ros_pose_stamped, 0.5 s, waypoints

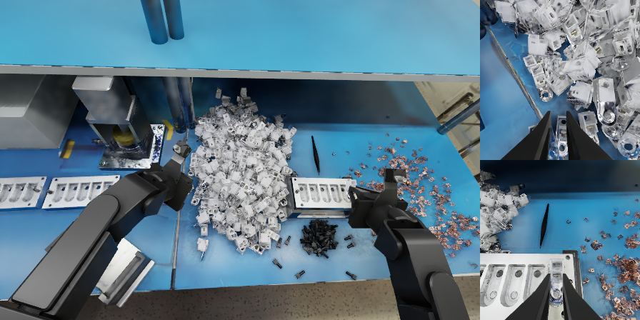R 612 -390 89, 82 -4 -58, -5 -100 -1, 12. L 675 8 39, 52 -38 -76, -59 -81 0, 16. Camera 432 -68 553, 50 -10 -86, -7 -99 8
right_pose: {position: {x: 0.6116, y: -0.3900, z: 0.0887}, orientation: {x: 0.887, y: -0.024, z: 0.461, w: 0.008}}
right_gripper: {position: 0.0123}
left_pose: {position: {x: 0.6753, y: 0.0084, z: 0.0393}, orientation: {x: 0.893, y: -0.290, z: 0.326, w: 0.108}}
left_gripper: {position: 0.0160}

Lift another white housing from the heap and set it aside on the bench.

right_pose: {position: {x: 0.6098, y: -0.3889, z: 0.0847}, orientation: {x: 0.888, y: -0.025, z: 0.459, w: 0.007}}
right_gripper: {position: 0.0053}
left_pose: {position: {x: 0.6755, y: 0.0093, z: 0.0393}, orientation: {x: 0.893, y: -0.290, z: 0.326, w: 0.108}}
left_gripper: {position: 0.0158}
